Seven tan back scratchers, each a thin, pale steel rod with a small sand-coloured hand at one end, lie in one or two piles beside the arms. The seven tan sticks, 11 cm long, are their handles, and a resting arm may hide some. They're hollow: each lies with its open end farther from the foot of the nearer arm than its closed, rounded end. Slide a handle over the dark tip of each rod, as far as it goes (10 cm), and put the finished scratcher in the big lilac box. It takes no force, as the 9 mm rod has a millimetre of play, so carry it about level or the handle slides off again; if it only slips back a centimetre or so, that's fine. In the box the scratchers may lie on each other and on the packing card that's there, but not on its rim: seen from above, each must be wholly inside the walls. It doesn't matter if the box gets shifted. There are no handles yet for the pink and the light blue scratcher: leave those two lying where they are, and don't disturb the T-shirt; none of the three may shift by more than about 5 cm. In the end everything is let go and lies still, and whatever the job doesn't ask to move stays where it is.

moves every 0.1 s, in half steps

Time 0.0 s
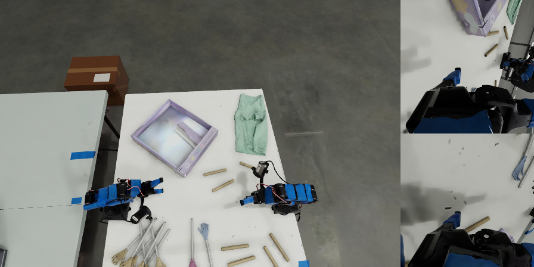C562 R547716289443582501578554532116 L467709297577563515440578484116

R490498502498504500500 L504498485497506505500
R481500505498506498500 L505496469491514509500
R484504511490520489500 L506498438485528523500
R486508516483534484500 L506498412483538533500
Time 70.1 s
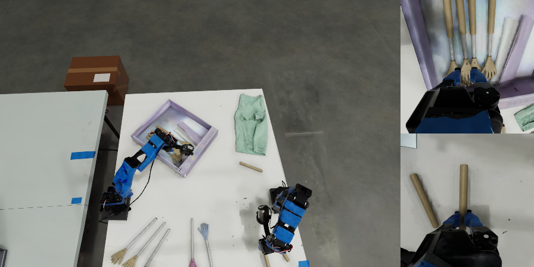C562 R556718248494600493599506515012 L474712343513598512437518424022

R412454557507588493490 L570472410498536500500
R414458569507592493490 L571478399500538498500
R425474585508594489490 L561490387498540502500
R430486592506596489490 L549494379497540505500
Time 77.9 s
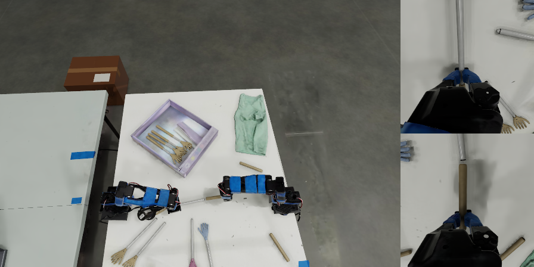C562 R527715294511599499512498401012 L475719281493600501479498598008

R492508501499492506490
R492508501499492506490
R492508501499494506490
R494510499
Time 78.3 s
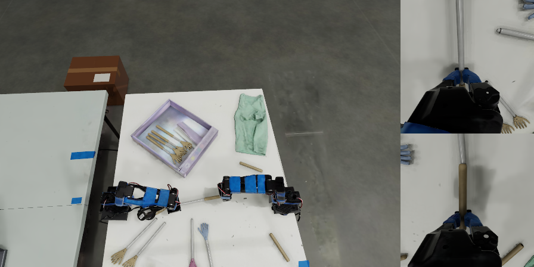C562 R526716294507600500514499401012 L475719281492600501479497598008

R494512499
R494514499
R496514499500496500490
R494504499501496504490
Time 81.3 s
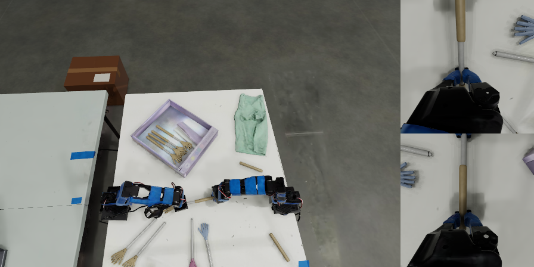C562 R515720293480598501522505403012 L485721282505600499479502598008

R483512497498500490490 L515514504
R485510496499500492490 L509512505501500506492
R494510499499500494490 L505510503
R498508500499502494490 L500510502
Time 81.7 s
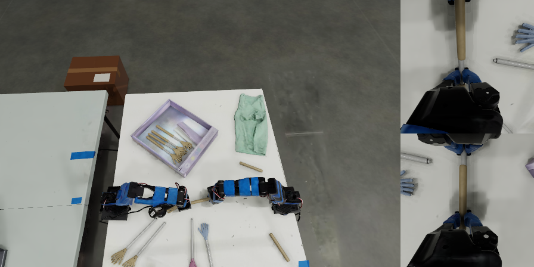C562 R512721293484599501523504403012 L487723283504600500479501598008

R504508499499500492514 L500506502
R508508499499500494514
R504500497500498500512
R498496502501500504500 L499502496
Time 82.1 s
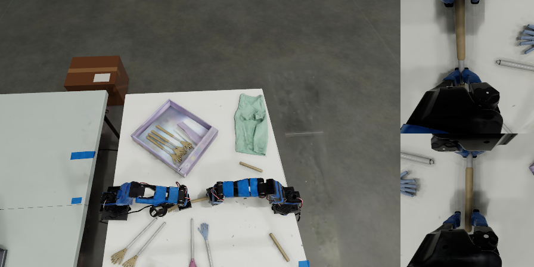C562 R512721291485599500524504403024 L487723284503600500478501597008

R501488504 L499502496
R505482505 L497502496
R509468494500494498500 L503490508500490498492
R511460482502486498500 L511478518499476492492
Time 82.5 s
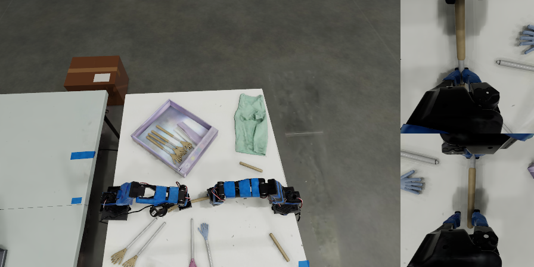C562 R513717290485599500527504404025 L487723285503600500475501597008

R528470449502468498500 L517464544498452488492
R544484422502452498500 L521452566497436484492
R568496404504436497500 L519452582497428484492
R579500398504426499500 L516454589495422485492
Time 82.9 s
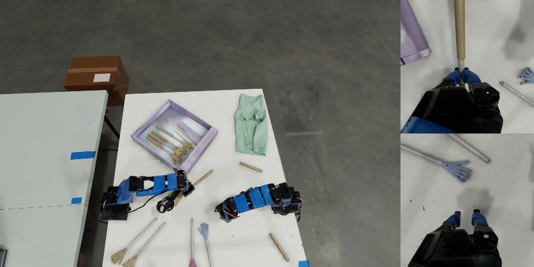C562 R523713272487599497561505421025 L491714298512599501434507575008

R592502406504424497500 L511456593497420482492
R598500419504424497500 L503460595495422483492
R604502439504424499506 L498472598497422480492
R605502451504424499506 L496482600496422478492
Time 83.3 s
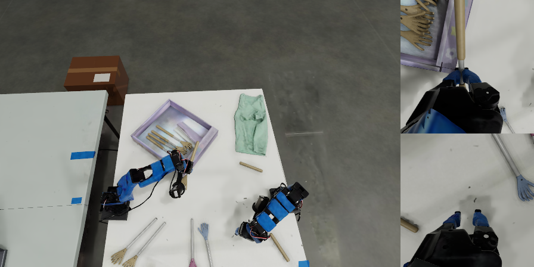C562 R543713256490599493594507466028 L491706318523597509406520527008

R606504469504426499505 L483496598495422483492
R604508481504426499500 L473504598495422483492
R594518495504430499500 L465506597495422481492
R584528503504434499500 L459506596495424481492
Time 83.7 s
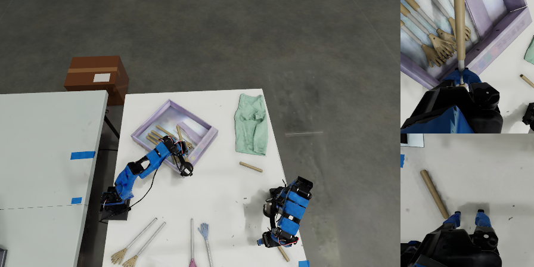C562 R564715251495599491598507518031 L487706338529593521411535472008

R571536513504444499500 L454506589495428481492
R560542519504452499500 L451510583497432480492
R539532518504466499500 L453514570495442485492
R525522514502478500500 L453516560496448486492
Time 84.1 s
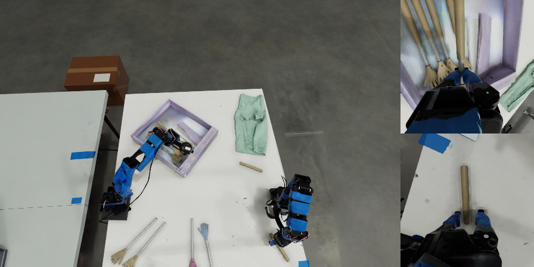C562 R575721253497600491588507547031 L477707354529590533438544435008

R510512511502490500500 L466514542498464488492
R502506510 L476510526499476494492
R499504508 L489504510497488496492
R499504506 L497500505
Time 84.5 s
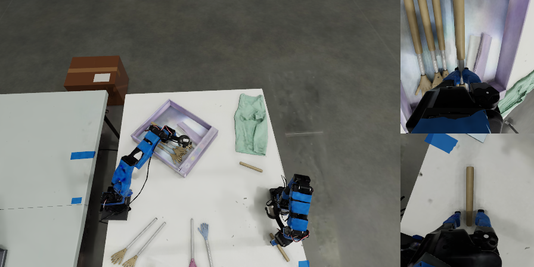C562 R576722253497600491586507550031 L474709359528589537450546427008

R497504507
R499504506 L498506498
R499502504
hold
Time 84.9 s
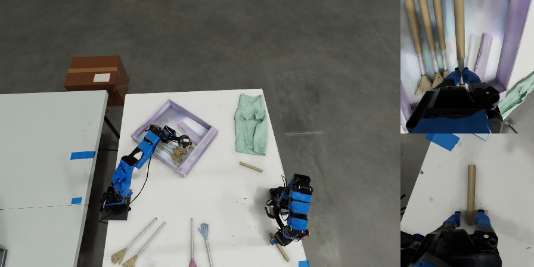C562 R576723254497600492586506551031 L474709359528589536450546426008

hold
R497516505 L500514502498502502492
R496532511504502499500 L498532500497506507492
R496528513506504499500 L498550498493506509492
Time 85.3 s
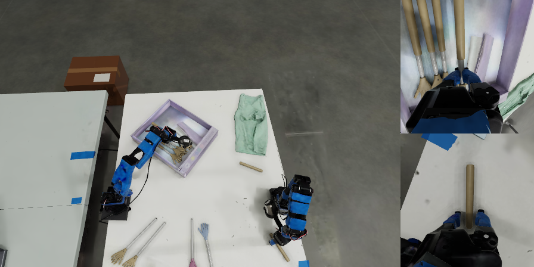C562 R575725254497599489586508550031 L474712359528589536449545427008

R500518510506502499500 L498560498491504509492
R498508502502502500500 L497546496493504507492
R495504497500502500500 L497528496
R491504495500506500469 L500506502502502500516
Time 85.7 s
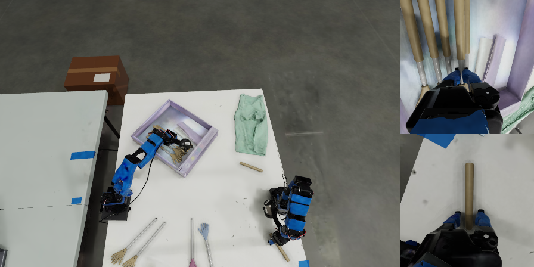C562 R574726254496599489587509549025 L474719359525591533447542426009

R489504498502508500469 L500496500502502500515
R492502501504506499481 L500496498502502500512
R494500503506504499489 L495502497
R496490501504506499489 L495496495
